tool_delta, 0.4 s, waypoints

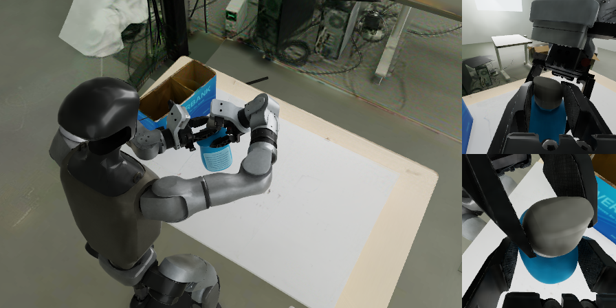R -43 878 665, -73 69 6, 4 -4 100, 56. L -45 825 663, 89 8 44, 44 -1 -90, 31. Camera 1083, 0 82 57, 100 0 0

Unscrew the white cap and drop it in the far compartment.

R497500500500500502463 L516501496490501499469
